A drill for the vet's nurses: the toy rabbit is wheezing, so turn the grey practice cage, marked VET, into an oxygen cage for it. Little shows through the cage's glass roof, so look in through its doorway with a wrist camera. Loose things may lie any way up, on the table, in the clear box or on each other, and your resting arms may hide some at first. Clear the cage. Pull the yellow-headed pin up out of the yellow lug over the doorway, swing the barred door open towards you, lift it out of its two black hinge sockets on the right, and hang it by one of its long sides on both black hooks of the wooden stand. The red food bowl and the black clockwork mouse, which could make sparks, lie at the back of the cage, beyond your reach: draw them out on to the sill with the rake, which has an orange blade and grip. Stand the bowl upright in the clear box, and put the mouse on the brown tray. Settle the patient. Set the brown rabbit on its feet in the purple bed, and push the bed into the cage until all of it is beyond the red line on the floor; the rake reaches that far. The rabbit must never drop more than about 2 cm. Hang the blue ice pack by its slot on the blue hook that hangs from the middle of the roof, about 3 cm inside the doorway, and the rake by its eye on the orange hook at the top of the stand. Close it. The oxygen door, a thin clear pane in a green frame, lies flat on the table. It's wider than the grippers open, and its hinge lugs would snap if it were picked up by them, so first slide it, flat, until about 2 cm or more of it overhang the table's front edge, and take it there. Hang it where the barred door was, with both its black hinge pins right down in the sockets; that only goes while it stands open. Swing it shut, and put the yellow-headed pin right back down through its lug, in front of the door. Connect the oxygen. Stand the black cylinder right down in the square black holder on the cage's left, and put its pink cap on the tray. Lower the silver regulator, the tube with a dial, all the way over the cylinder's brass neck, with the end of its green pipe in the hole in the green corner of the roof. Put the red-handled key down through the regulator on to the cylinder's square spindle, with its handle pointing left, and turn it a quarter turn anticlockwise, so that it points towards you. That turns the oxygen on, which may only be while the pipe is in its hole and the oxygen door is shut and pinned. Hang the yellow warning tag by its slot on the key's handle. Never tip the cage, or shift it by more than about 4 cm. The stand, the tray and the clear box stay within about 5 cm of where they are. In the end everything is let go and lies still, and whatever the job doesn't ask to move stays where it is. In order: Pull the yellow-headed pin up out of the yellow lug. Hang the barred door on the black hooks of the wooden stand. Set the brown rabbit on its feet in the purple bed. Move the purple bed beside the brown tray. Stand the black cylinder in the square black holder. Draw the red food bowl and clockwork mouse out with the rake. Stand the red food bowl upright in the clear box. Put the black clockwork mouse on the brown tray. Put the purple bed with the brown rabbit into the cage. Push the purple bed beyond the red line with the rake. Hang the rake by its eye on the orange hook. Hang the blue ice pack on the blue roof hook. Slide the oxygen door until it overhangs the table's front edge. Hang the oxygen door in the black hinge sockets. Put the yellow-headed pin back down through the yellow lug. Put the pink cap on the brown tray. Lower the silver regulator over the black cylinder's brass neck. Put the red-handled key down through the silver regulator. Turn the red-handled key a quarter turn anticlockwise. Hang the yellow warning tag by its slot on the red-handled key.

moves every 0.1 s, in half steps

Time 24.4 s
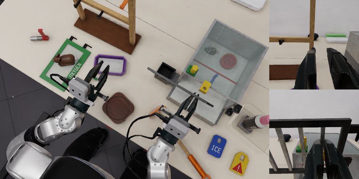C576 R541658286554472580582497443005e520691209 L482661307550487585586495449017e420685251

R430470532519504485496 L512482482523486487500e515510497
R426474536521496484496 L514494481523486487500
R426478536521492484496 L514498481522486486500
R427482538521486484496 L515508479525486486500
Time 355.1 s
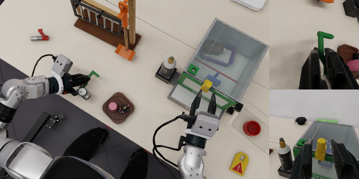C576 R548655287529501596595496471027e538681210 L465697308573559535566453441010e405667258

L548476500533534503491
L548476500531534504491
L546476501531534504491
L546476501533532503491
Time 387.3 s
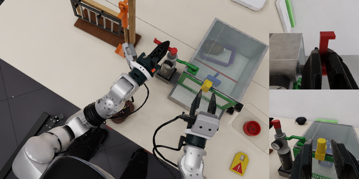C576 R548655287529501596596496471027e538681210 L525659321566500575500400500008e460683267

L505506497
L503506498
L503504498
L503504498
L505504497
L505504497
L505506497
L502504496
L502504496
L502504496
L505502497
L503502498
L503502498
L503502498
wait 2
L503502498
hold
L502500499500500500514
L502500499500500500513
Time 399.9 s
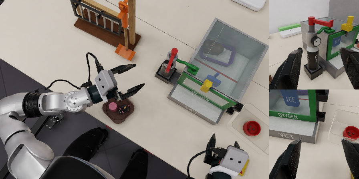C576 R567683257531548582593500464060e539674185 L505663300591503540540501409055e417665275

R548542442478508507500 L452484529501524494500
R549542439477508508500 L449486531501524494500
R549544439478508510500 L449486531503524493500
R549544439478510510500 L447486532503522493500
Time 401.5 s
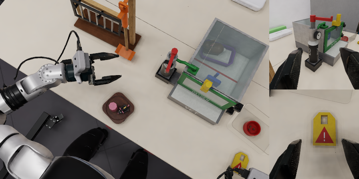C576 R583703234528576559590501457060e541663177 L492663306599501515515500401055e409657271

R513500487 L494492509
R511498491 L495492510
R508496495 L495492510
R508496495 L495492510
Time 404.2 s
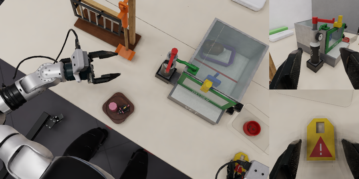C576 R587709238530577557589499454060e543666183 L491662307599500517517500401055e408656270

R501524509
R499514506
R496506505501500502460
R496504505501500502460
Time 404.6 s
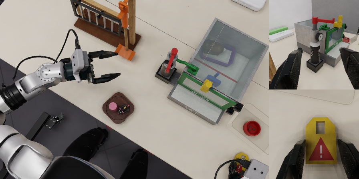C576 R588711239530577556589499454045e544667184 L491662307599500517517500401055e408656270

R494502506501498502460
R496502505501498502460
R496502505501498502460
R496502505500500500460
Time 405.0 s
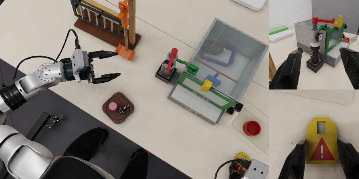C576 R588711239530577556589499454044e544666184 L491662307599500517517500401055e408656270

R496484505
R494466506
R494452506
R495448508
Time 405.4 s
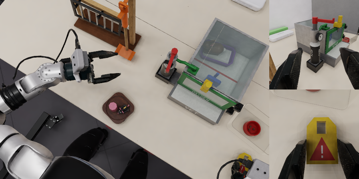C576 R588706239531577555589498453044e544664184 L491662307599500517517500401055e408656270

R494466506
R494484506
R495494508
R496496505
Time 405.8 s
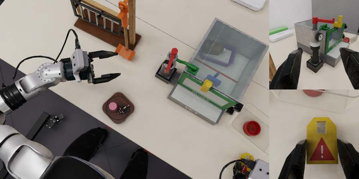C576 R588703239531577556588499453044e545663184 L491662307599500517517500401055e408656270

R496496505
R496496505
R496498505
R496498505
R496498505
R496498505
R496498505
R496498505
R496498505
R498498504
R498498504
R498498504
R498498504
R498498504
R498498504
R498498504
R498498504
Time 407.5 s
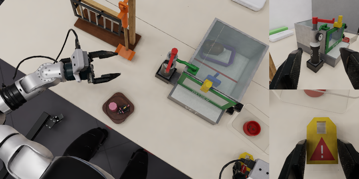C576 R587703239530577556589499454044e545663184 L491662307599500517517500401055e408656270

hold
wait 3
R480488520510504493490
R459476536522512486490
R457474537523510487490
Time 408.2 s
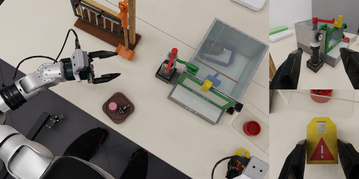C576 R583701243535572560587499450044e542668183 L491662307599500517517500401055e408656270

R457466537522512483490
R457464540523514480490
R454474535520510487490
R456470536521512484490
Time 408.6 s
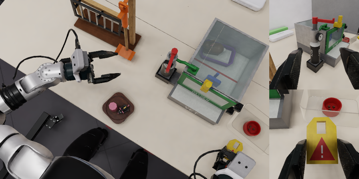C576 R576696250547559566582498443044e536678185 L491662307599500517517500401055e408656270

R451468542524514482490
R451476539522510486490
R450474540521510484490
R449470543523514480490
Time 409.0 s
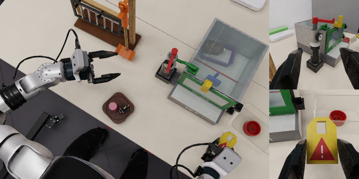C576 R570692255556547568577498437044e530684189 L491662307599500517517500401055e408656270

R452476541521510484490
R451470542522508483490
R444468546524506482490
R443472544523504485490
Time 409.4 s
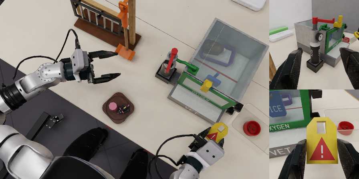C576 R562686263566530569572500431044e522689193 L491662307599500517517500401055e408656270

R441470545525500484490
R436468549530496483490
R440472547526494485490
R435472547527490482490
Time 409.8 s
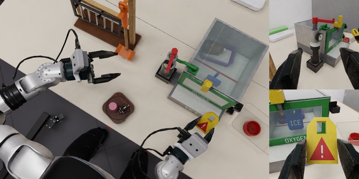C576 R554681270568513572572503431044e518691195 L491662307599500517517500401055e408656270

R430468550528484481490
R439470542525484486490
R436468544526480485490
R432466549528478484490
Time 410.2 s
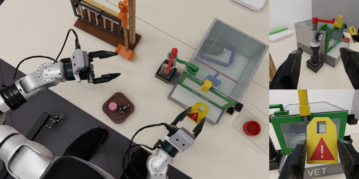C576 R546677277563496577577504437044e518691197 L491662307599500517517500401055e408656270

R439472542523482487490
R436470542525480486490
R429466544528478484490
R439472538525480486490
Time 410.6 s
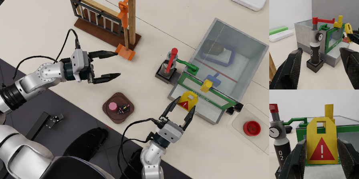C576 R538672284555479581583505445044e518692202 L491662307599500517517500401055e408656270

R438472536523480487490
R439472535522480486490
R436470537522480486490
R450480523515484490490
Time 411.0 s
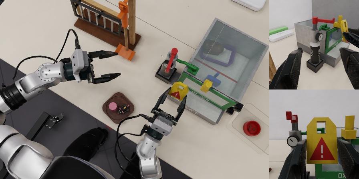C576 R532668290546466582588503452044e518692206 L491662307599500517517500401055e408656270

R454484518513486494490
R456482517513486494490
R455480520514486493490
R458484516513488494490
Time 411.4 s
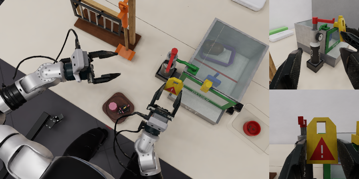C576 R529666293541460582590503456044e518691209 L491662307599500517517500401055e408656270

R461486514511488495490
R462486511508488495490
R462484511508488495490
R460484512509488496490
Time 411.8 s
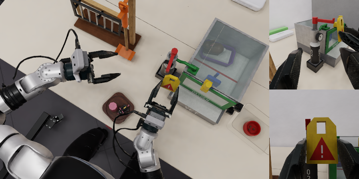C576 R527665295538456581591501458044e518691211 L491662307599500517517500401055e408656270

R463486510509490496490
R468488506508490497490
R473490503506492498490
R475490502504492499490
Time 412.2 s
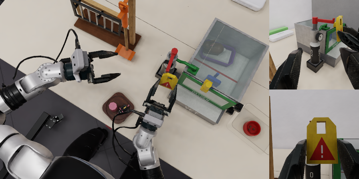C576 R525665296536454581591501460044e518691213 L491662307599500517517500401055e408656270

R475492502503492501490
R474490500503492501490
R474490500503494501490
R477492501503494501490
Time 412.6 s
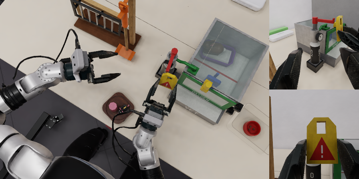C576 R525664296536454581592501460044e518691213 L491662307599500517517500401055e408656270

R477494501503494501490
R477492501504492499490
R477492501504492499490
R477492501504494499490
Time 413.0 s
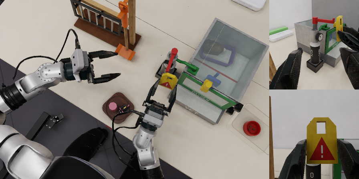C576 R525665296536454581592501460044e518691213 L491662307599500517517500401055e408656270

R477492501503494501490
R477492501503494501490
R475492502503494501490
R477492501504494499490
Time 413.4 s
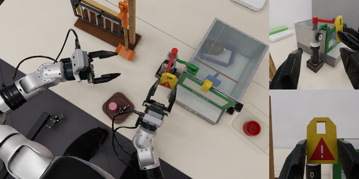C576 R525665296536454581592501460044e518691213 L491662307599500517517500401055e408656270

R477492501504492499490
R477492501504492499490
R477490501503494501490
R477490501503494501490
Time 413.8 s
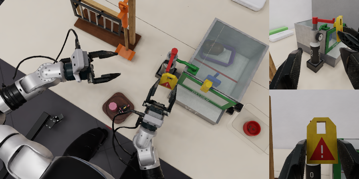C576 R525665296536454581592501460044e518691213 L491662307599500517517500401055e408656270

R477490501503494501490
R477490501504492499490
R477492501503492501490
R477492501503494501490
R477492501503494501490
R477492501503494501490
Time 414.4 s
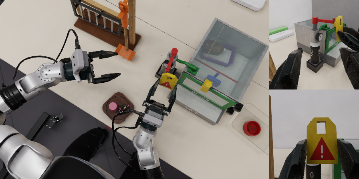C576 R525665296536454581592501460044e518691213 L491662307599500517517500401055e408656270

R477492501503492501490
R477492501503492501490
R477492501503494501490
R477492501503494501490
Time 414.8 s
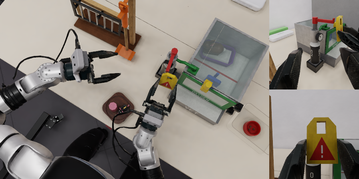C576 R525665296536454581592500460044e518691213 L491662307599500517517500401055e408656270

R477492501503494501490
R477492501504494499490
R477492501504492499490
R477492501504492499490
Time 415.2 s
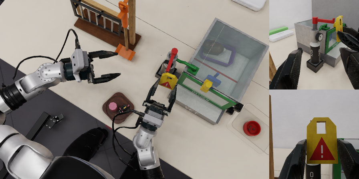C576 R525665296536454581592500460044e518691213 L491662307599500517517500401055e408656270

R477490501504494502490
R477492501504494502490
R477492501503494501490
R477492501503494501490
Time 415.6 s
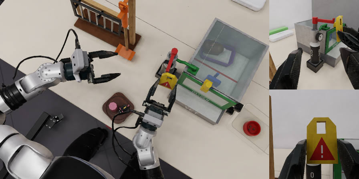C576 R525665296536454581592501460044e518691213 L491662307599500517517500401055e408656270

R477492501503494501490
R477492501503494501490
R477490501504492499490
R476490499504492499490
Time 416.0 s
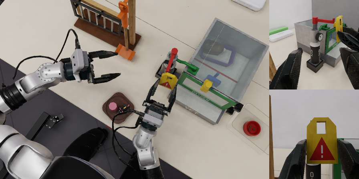C576 R525665296536454581592501460044e518691213 L491662307599500517517500401055e408656270

R476490499504492499490
R477492501503494501490
R477492501504494502490
R477492501504494502490
R475492502503492501490
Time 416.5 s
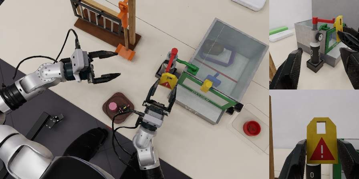C576 R525665296536454581592501460044e518691213 L491662307599500517517500401055e408656270

R477492501503494501490
R477492501503494501490
R477492501503494501490
R477490501504492499490
R476490499504492499490
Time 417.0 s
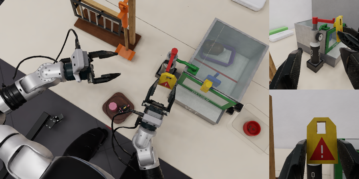C576 R524665296535454581592501460044e518691213 L491662307599500517517500401055e408656270

R480492499504494499490
R483492499
R484494501
R484494501
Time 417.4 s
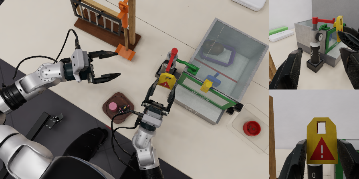C576 R524664296535453581592501461044e518691213 L491662307599500517517500401055e408656270

R484494501
R484494501
R484494501
R484494501
R478490500
R474486500
